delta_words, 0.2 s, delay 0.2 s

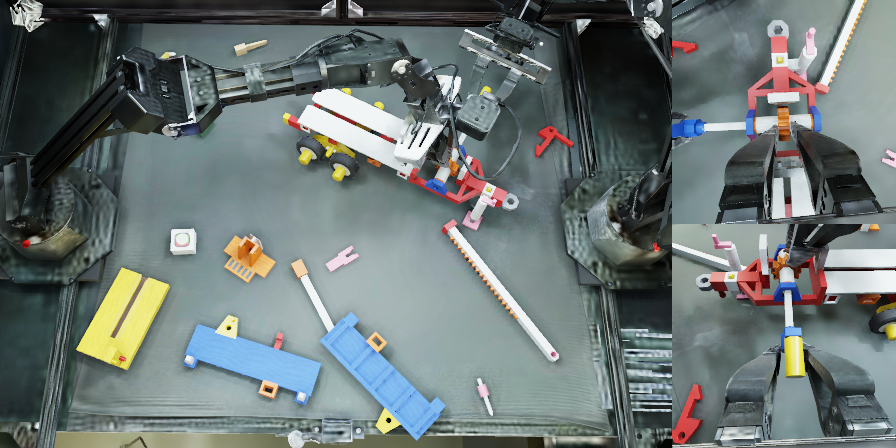R 238 912 549, -42 52 -74, -88 -3 48, 17. L 175 889 450, 44 87 -23, -47 0 -88, 11. Camera 993, 0 93 35, 100 0 0

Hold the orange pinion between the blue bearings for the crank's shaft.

R left 8 down 1 near 11 tipnear 1 close 17 L near 1 tipaway 0 close 11
